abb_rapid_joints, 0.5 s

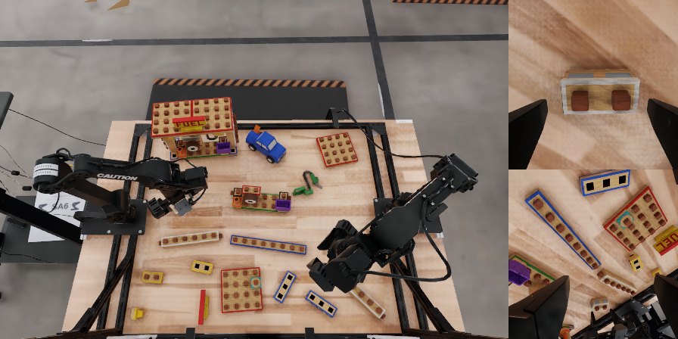R joints 38 90 87 -64 19 -107, -172 -140 247, 2 50 -87, -78 55 30, 59. L joints 11 78 40 -53 0 64, 37 272 60, 0 1 -100, -60 80 0, 71. Camera -296 6 1050, 42 1 -91, 0 -100 -1
T_ROB_R: MoveAbsJ [38.1,89.6,87.3,-63.9,18.9,-107.3], vmax, fine, tool0;
T_ROB_R: g_MoveTo 58.9;
T_ROB_L: MoveAbsJ [10.6,77.7,40.0,-52.5,0.3,64.2], vmax, fine, tool0;
T_ROB_L: g_MoveTo 70.5;

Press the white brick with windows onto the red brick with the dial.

T_ROB_R: g_MoveTo 57.8;
T_ROB_L: MoveAbsJ [10.6,77.1,38.1,-50.9,0.3,63.8], vmax, fine, tool0;
T_ROB_L: g_MoveTo 79.4;
